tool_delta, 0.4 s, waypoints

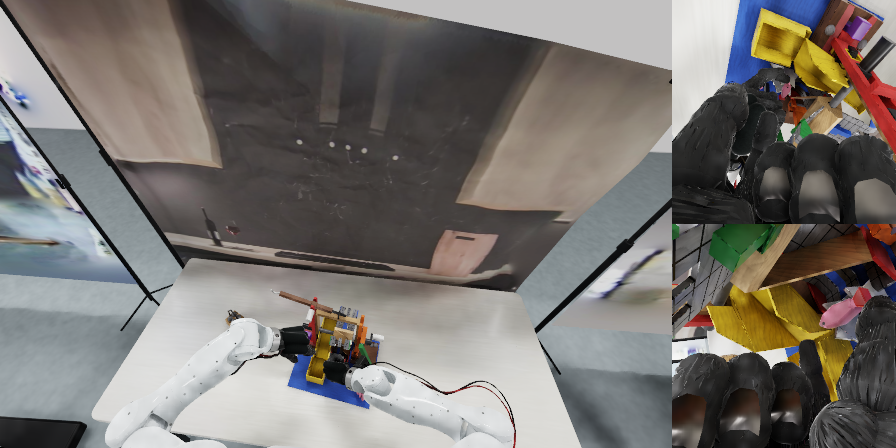R 23 1182 472, 16 79 59, 97 -4 -22, 47, tips -14 -112 187, -15 -174 186, -4 -125 121, 9 -127 111, 20 -126 101. L -100 1030 418, 18 91 -36, 75 12 65, 20, tips 4 125 184, -1 163 183, 1 125 124, 13 124 111, 23 124 101. Camera 1274, 1 71 71, 100 -1 0

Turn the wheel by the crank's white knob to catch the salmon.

R506549458502486521504i500500500l500500500 L500500500500500500503t501500500i500499500m500500500l500500500
